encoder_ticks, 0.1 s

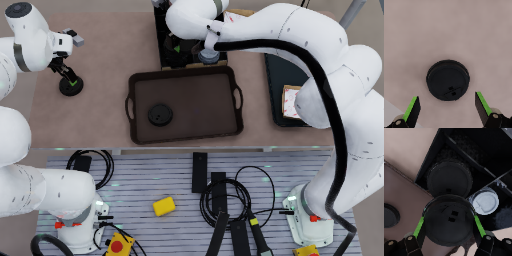R joints 29 21 15 -87 -6 109 1, 512 31 155, 1 0 -100, 70 -71 1, 75. L joints -4 -12 11 -145 4 134 45, 439 469 61, -1 1 -100, -62 -78 0, 87. Camera -174 29 1066, 37 -1 -93, -2 -100 1
2383,2291,2221,1057,1977,3292,2064,75,2003,1908,2178,395,2089,3573,2566,87

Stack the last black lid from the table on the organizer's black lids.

2399,2360,2217,1153,1962,3265,2070,65,2001,1929,2178,379,2086,3610,2561,88
